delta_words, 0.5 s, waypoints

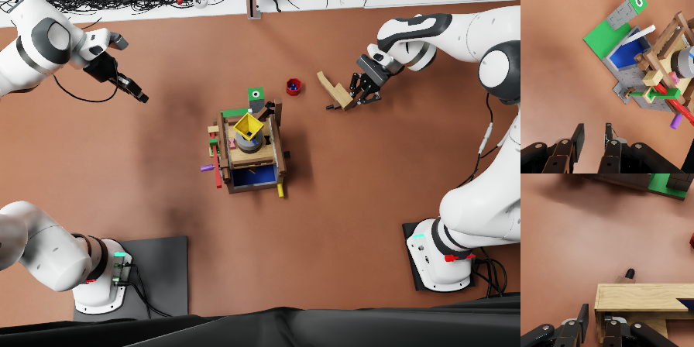R 322 1127 696, -52 78 -35, -56 1 83, 22. L -361 898 577, 51 84 -16, 67 -51 -54, 27. Camera 1171, -1 94 35, 100 1 0

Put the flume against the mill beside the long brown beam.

R left 1 up 9 close 21 L right 6 down 4 away 5 tipaway 1 tipright 2 close 1
